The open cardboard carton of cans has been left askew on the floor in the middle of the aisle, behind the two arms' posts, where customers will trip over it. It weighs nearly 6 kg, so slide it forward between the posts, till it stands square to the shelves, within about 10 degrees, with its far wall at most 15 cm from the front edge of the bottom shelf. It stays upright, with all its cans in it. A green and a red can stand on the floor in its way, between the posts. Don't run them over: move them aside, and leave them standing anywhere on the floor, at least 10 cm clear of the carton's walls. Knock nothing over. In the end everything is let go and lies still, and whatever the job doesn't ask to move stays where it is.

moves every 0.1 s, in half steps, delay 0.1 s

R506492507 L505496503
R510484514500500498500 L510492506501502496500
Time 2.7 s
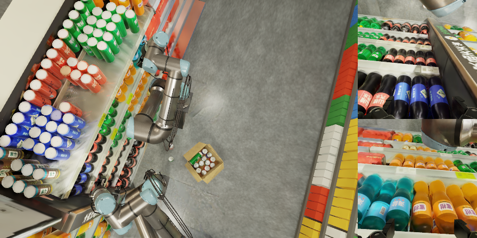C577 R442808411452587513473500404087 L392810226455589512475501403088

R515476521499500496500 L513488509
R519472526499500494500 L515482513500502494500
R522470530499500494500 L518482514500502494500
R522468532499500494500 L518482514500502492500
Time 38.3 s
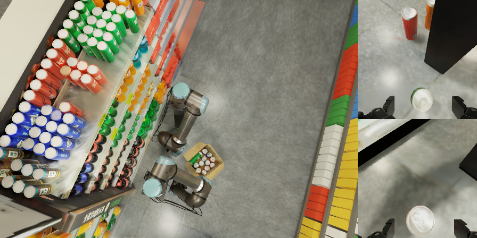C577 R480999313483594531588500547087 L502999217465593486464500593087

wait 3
R500512498
R500524498
R500536498
R500544498
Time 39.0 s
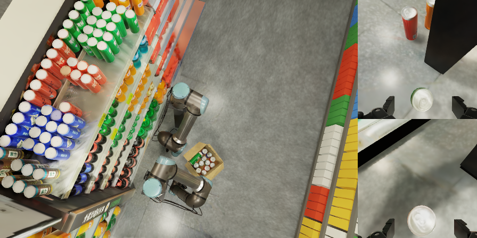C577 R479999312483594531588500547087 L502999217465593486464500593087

R498544499
R498546499
R498546500
R498548500
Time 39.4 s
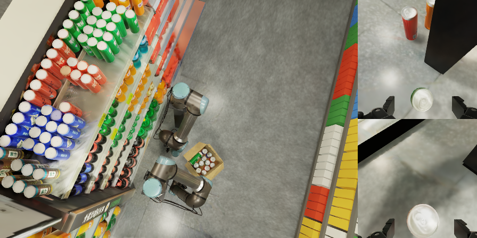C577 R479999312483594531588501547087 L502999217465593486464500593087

R498548500
R498546500
R498542500
R498538500
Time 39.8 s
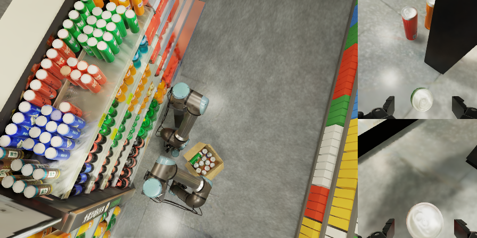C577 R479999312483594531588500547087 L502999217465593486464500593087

R500530500
R500522500
R500514502500500498460
R500508502500500498460
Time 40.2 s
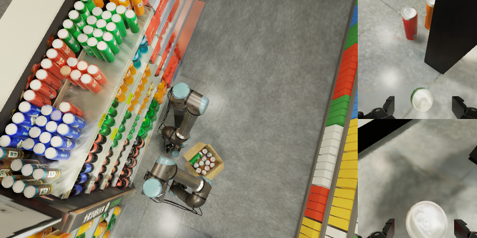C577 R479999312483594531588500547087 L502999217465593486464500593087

R500506502500500498460
hold
R502502500500500500460
R502502500500500500460
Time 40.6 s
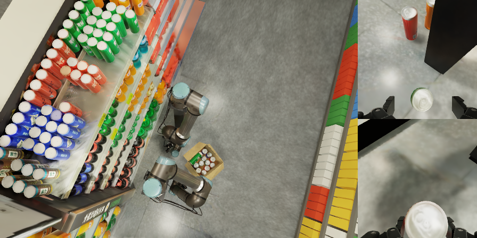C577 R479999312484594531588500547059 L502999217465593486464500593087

R502494501500500500460
R502494500500500500460
R502494500500500500460
R499496496
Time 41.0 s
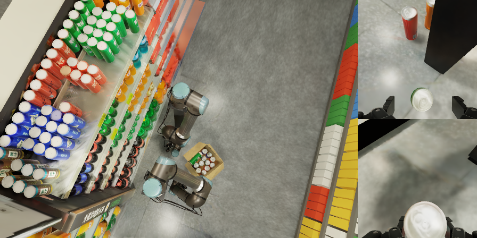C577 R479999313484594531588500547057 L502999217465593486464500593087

R499496494
R499498496
hold
R524472529
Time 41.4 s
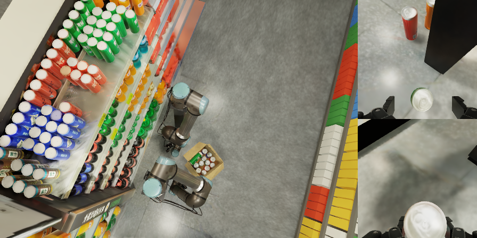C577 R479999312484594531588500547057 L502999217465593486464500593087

R548446562
R572422591
R587404610
R570422590
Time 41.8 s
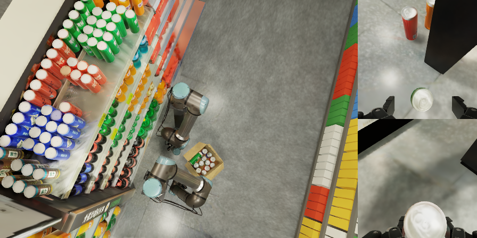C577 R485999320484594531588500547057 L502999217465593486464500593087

R549444564
R528466538
R513484519
R507492511
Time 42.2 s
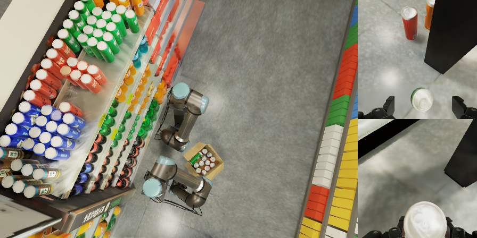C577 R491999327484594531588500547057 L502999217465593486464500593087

R503498505
hold
R500504498
R497504497
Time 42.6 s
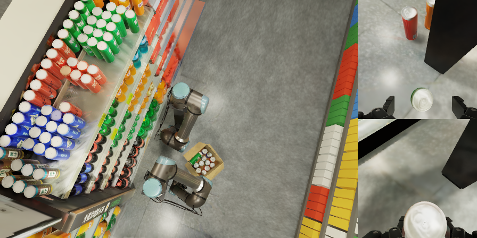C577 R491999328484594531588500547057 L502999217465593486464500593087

R497504497
R498504499
hold
hold
hold
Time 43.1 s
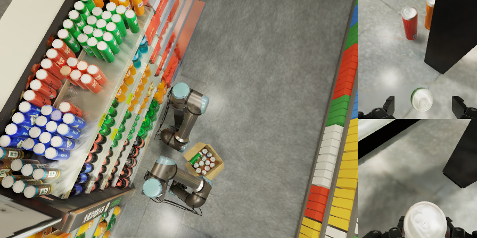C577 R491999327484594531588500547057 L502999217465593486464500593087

R504500501
R518500500500496500490
R536502497500490500490
R561506497500484500490
R584508500498478500490
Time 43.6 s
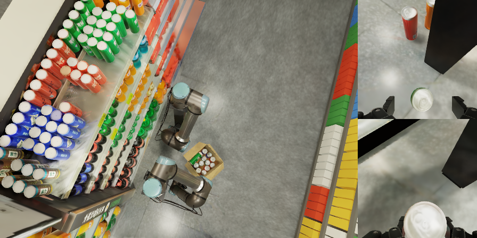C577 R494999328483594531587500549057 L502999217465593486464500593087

R608512504498472499490
R628514516498466499490
R643516528498460499490
R653518545500456498490
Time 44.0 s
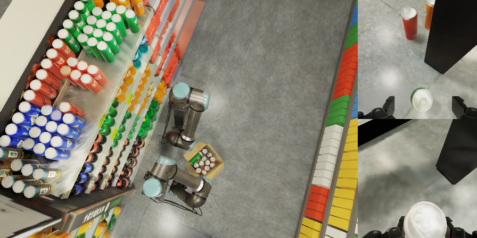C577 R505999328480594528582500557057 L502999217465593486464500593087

R658518564500454498490
R656518583500452500490
R651518603500452500490
R639518620500450500490
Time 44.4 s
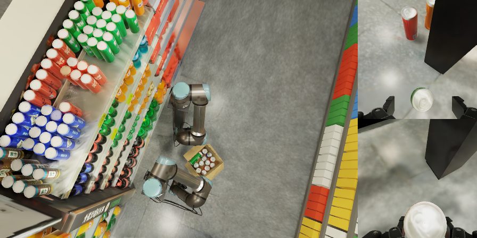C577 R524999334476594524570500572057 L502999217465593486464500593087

R623518632500450500490
R605518641500452500490
R587516645500454500490
R569514644500456502490
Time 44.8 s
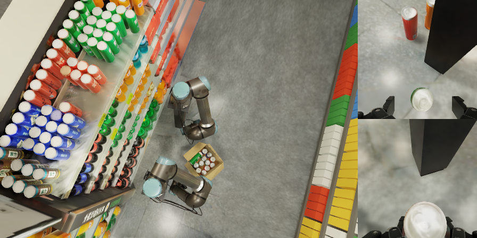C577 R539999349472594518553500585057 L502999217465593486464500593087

R551514638500460502490
R533512626500464502490
R521510610500468502490
R511508588500474502490
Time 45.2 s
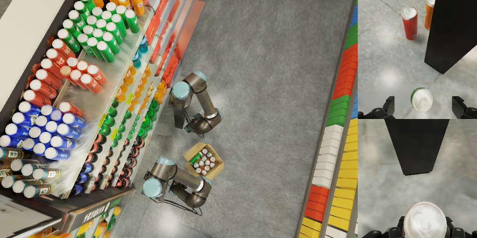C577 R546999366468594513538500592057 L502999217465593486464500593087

R506504565500482502490
R502502541500488500490
R502500524500494500490
R501500512
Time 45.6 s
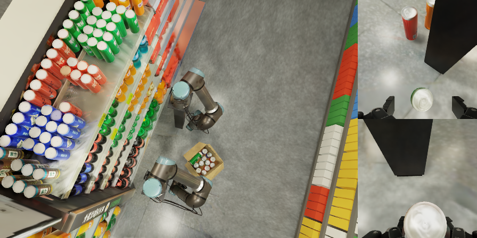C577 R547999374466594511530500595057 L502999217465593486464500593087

R501500506
hold
hold
hold
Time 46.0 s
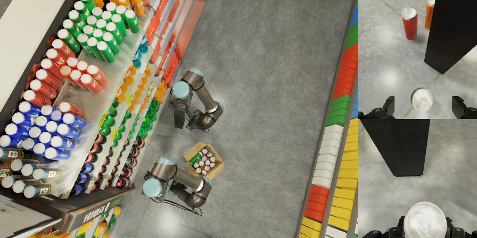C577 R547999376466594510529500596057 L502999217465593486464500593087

R502512501
R502524501
R502526501
R500526502
R500522500
R500516500500500500530
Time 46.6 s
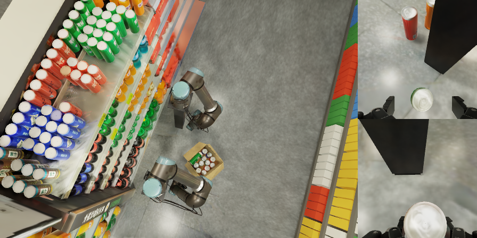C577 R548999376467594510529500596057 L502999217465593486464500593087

R500510500500500500530
R500506500500500500530
R500502500500500500530
R498500500500500500526
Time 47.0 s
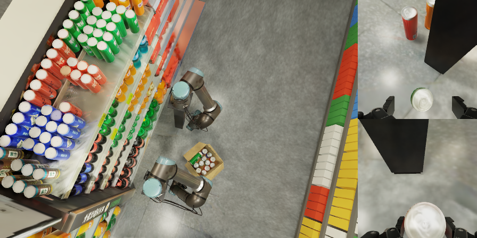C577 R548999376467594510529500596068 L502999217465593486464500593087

R498500500500500500511
hold
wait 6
R500456500
R500410500
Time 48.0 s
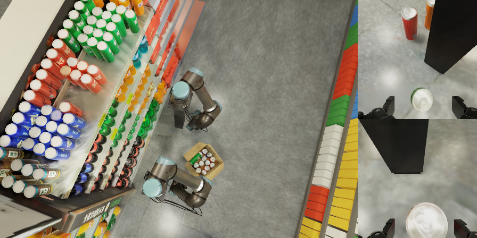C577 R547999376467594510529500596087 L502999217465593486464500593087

R507382469
R516366438
R518362413
R520364396
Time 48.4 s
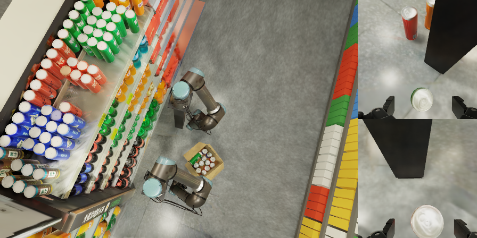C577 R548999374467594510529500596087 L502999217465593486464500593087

R519366386
R518366382
R520368380
R520368380
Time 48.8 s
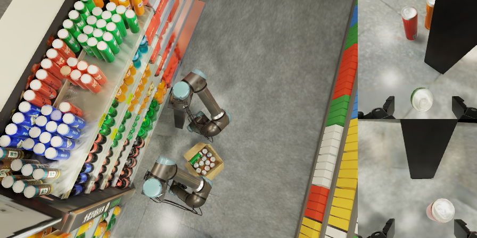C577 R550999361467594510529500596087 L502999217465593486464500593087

R520368380
R519368378
R519368378498500500478
R519368378498500500478
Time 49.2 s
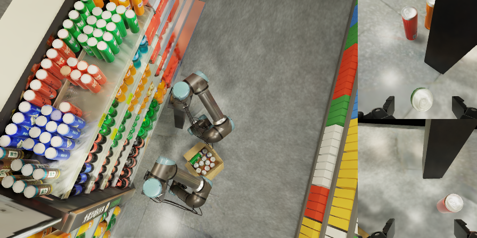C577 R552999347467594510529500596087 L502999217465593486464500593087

R517368378500500500478
R518366380
R512398408500500500491
R509430438
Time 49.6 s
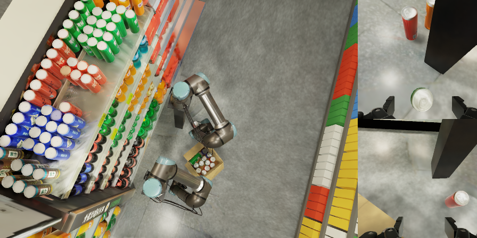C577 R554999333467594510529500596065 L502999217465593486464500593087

R505460464
R503480481
R503490489
R502494493
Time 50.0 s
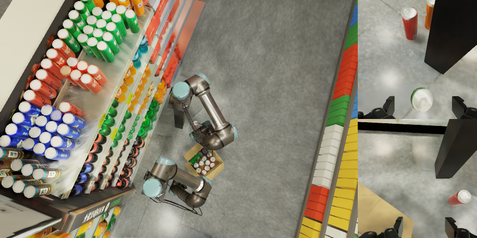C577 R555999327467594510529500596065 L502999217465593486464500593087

R503496495
hold
hold
hold
